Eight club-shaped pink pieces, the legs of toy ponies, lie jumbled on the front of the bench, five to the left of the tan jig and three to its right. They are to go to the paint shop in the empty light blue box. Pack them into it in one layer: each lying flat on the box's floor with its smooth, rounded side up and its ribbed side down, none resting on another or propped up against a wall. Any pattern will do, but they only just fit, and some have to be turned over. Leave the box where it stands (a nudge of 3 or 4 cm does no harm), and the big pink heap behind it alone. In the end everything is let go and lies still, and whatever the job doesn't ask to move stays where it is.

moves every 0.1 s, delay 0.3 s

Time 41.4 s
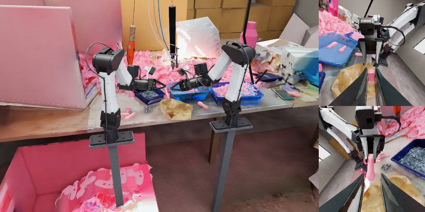C530 R514649547404515476485547587035 L507645549599512511515453413017

R485506496496496498500
R489506498497497498500
R494507499497499498500
R497507499497500498500
R499507500497500498500
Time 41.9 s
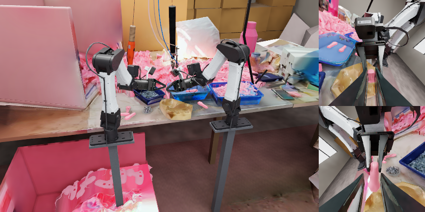C530 R507649544407516467478549584035 L507645549599512511515453413017

R499507500497501498500
R499507500497501498500
R499507500497501498500
R499506500497500498500
R500504500
hold
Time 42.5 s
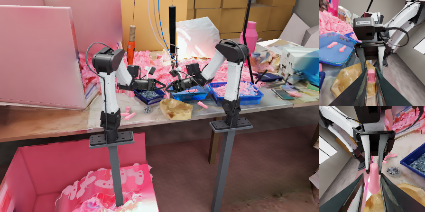C530 R506650544407516466479551584035 L507645549599512511515453413017

hold
R500500500500500500464
R500500500500500500464
R500499499500500500478
R500499499500500500478
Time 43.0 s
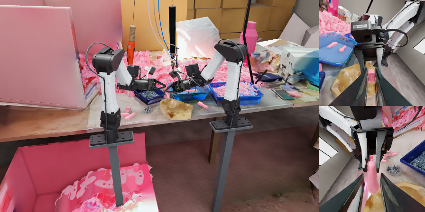C530 R506651544407517467480552583023 L507645549599512510515453413017

R500499500500500500478
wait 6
L500500500500500501519
L500500500500499501519
R500501500 L497502500500498501516
R500502500501500500490 L493501500501497501500
R506514500504501495490 L476515498496490507500
R511526500507503491490 L460527496491483512500
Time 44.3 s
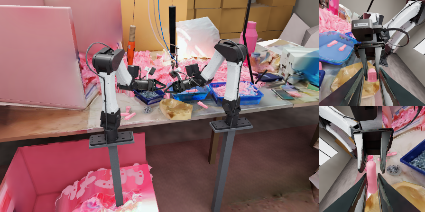C530 R506651544407517467480552583023 L507646549598513512517451414035

R533529507522506485490 L438535491489474524500
R553528514535508480490 L425541485487469533500
R574519523548504474490 L416540482486470544500
R586519526553498467490 L411544480482473551500
R590520531548489457490 L409547478473482557500
